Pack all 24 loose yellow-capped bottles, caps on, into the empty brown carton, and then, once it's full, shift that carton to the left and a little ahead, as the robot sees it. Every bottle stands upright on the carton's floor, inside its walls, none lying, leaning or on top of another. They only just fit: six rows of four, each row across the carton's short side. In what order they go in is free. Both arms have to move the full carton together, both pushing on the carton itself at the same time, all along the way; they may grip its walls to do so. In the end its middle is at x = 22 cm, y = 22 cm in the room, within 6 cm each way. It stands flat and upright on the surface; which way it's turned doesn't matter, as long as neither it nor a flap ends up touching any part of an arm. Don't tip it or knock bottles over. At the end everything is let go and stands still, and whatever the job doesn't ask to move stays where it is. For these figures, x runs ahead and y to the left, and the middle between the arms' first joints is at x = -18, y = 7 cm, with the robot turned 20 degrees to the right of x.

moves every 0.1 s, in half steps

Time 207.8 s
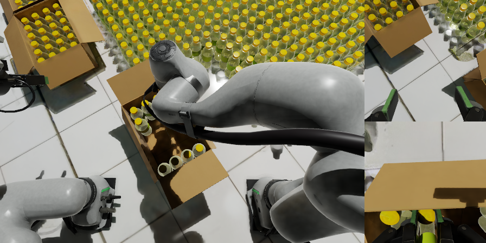C574 R484690331500600500548500412030e563568262 L379632329500588548600500499091e394589179

R502504500500500500514
R502504500500500500508
R502504500500500500508
hold
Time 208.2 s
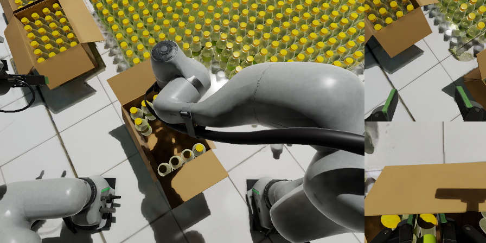C574 R485690331500600501547501412038e564568262 L379632329500588548600500499091e394589179

R496498494
R492498494
R492496494
R492496494
R494498494
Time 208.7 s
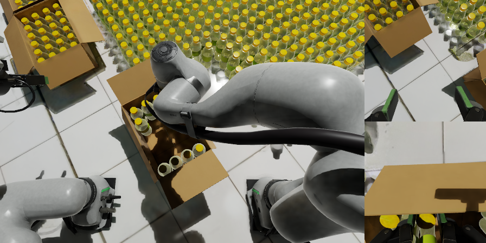C574 R484690331500600501548501412037e564568262 L379632329500588548600500499091e394589179

R496498496
R498498498
R496480498
R496462498
R500432498
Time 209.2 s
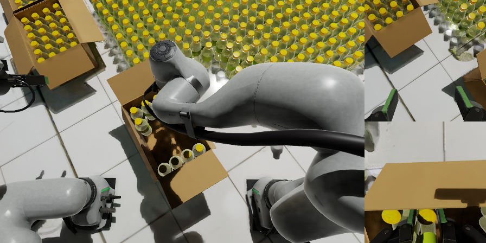C574 R483688331499600501548501412037e564568261 L379632329500588548600500499091e394589179

R506408498
R533418510
R559440522
R584470535496500498522
